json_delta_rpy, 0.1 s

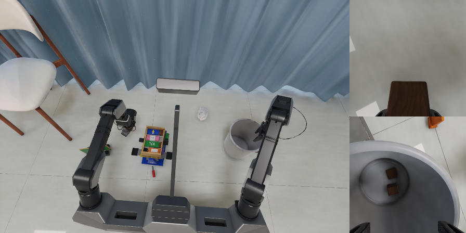R 336 -491 286, -9 26 -96, -90 39 19, 65. L 407 321 108, 22 20 -95, 90 -43 12, 36. Camera -122 -13 1284, 49 1 -87, 6 -100 2

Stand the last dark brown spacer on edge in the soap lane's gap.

{"left": {"position": {"x": -2.7, "y": -10.0, "z": 11.4}, "rotation": {"roll": -3.8, "pitch": 0.7, "yaw": 0.9}, "grip": 0.00}}
